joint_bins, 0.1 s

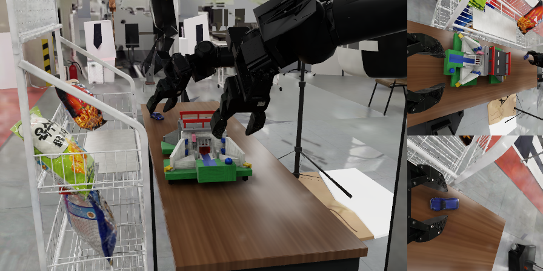R joints -26 -29 0 -64 -72 26 -63, 527 -588 44, 27 -59 -76, -91 -41 -1, 56. L joints -73 62 -89 -100 39 17 -52, 438 151 162, -1 -65 -76, -100 1 0, 56. Camera 698 1046 438, -20 -94 -29, -98 21 0

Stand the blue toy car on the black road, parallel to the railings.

126 128 129 132 129 127 131 155 128 128 128 128 128 128 128 156
